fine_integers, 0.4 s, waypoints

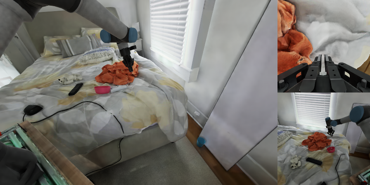R 741 121 118, -8 -30 -95, -22 -93 31, 8. Camera 126 -375 452, 66 48 -58, 53 -84 -8
74077,12147,11838,28140,-3263,-664,794

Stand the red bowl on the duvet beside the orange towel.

62129,21326,11456,27848,4367,-2552,2268
